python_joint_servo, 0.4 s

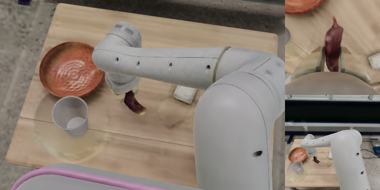R joints 21 47 43 82 -34 65 -155, 562 168 76, 0 0 -100, 70 -71 0, 35. Camera 131 43 1068, 40 7 -91, 17 -98 0
arm.servo_j([0.370, 0.825, 0.749, 1.428, -0.594, 1.140, -2.700])
arm.gripper.move(0.035)

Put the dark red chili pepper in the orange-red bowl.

arm.servo_j([0.496, 0.860, 0.710, 1.248, -0.561, 1.241, -2.707])
arm.gripper.move(0.000)
